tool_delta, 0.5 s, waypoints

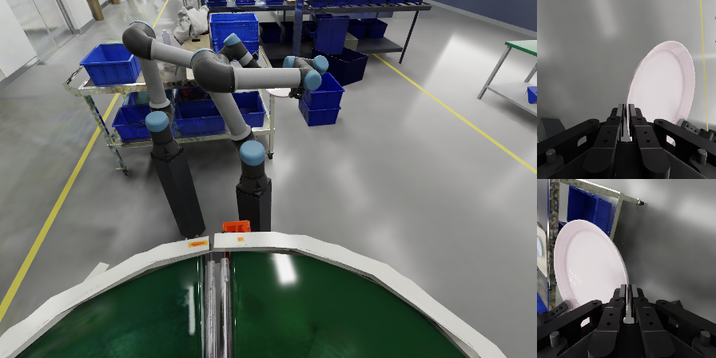R 130 640 1340, -36 75 55, 41 66 -63, 5. L -16 628 1431, 60 80 -3, 79 -60 -13, 6. Camera 976, 0 69 72, 100 -1 0

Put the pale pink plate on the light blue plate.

R500500500500500500515 L501498500500500500494
